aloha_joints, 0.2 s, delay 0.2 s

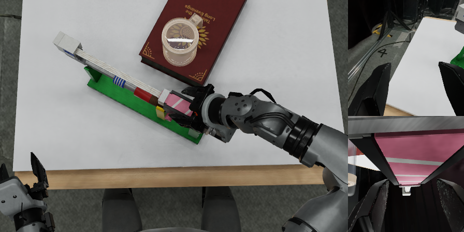R joints -66 -60 73 -11 -99 -30 -9, 292 -29 176, 29 64 -71, -86 50 10, 52. L joints -2 103 -84 -44 -42 -57 77, 185 279 208, 89 32 -33, 34 -94 -1, 52. Camera 125 -11 952, 18 -1 -98, -4 -100 0
[-0.030, 1.803, -1.459, -0.759, -0.733, -0.987, 1.347, 0.64, -1.156, -1.040, 1.277, -0.186, -1.732, -0.526, -0.158, 0.64]

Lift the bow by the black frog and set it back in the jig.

[-0.030, 1.803, -1.459, -0.759, -0.733, -0.987, 1.347, 0.63, -1.170, -0.968, 1.322, -0.132, -1.748, -0.505, -0.115, 0.65]
